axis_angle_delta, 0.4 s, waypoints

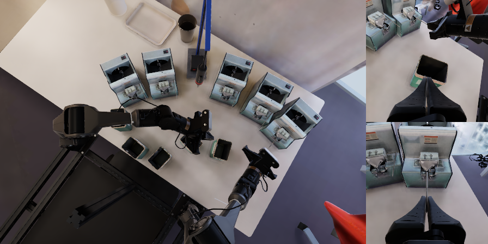R 385 -418 119, 79 -19 -59, -23 -97 1, 2. L 299 -188 192, 21 -75 -63, -85 -46 27, 0. Camera 171 -138 989, 15 9 -98, 55 -84 1

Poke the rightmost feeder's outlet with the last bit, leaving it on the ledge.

right position: 0.5 -0.5 0.6; rotation: -0.29 -0.96 -0.01 1.7; gripper: 0.0
left position: 0.3 0.0 3.0; rotation: -0.84 -0.55 0.05 3.2
